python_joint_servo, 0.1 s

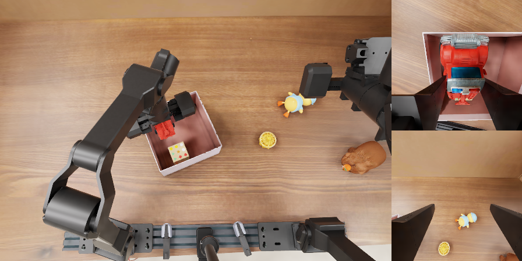R joints 0 68 74 -44 1 0, 350 -250 325, 79 -1 -61, -1 -100 0, 86. L joints -20 104 79 -65 0 -41, 310 135 113, 0 -1 -100, 36 -93 1, 44. Camera 71 51 787, 31 -1 -95, -3 -100 0
right.servo_j([0.002, 1.191, 1.297, -0.761, 0.014, 0.007])
right.gripper.move(0.086)
left.servo_j([-0.341, 1.811, 1.381, -1.141, 0.007, -0.712])
left.gripper.move(0.044)

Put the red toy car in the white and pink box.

left.servo_j([-0.339, 1.825, 1.339, -1.082, 0.014, -0.708])
left.gripper.move(0.020)
